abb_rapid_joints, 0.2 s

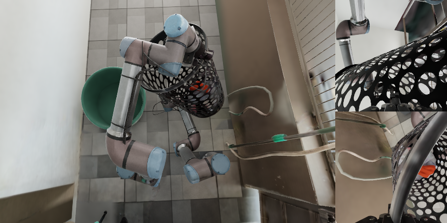R joints 71 -103 -52 -101 63 -2, -488 162 946, -8 50 -86, -36 -82 -44, 8. L joints -73 66 -62 -115 98 -22, -508 17 435, 30 24 92, 4 97 -26, 0. Camera -41 -32 1731, -25 1 -97, 4 100 0
T_ROB_R: MoveAbsJ [70.8,-102.5,-51.9,-100.7,63.5,-1.9], vmax, fine, tool0;
T_ROB_R: g_MoveTo 8.3;
T_ROB_L: MoveAbsJ [-73.0,65.7,-62.2,-115.4,97.7,-22.4], vmax, fine, tool0;
T_ROB_L: g_MoveTo 0.0;

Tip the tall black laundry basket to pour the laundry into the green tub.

T_ROB_R: MoveAbsJ [85.0,-95.8,-58.7,-105.2,54.7,6.2], vmax, fine, tool0;
T_ROB_R: g_MoveTo 0.0;
T_ROB_L: MoveAbsJ [-73.9,66.2,-61.2,-113.5,96.9,-21.5], vmax, fine, tool0;
T_ROB_L: g_MoveTo 0.2;
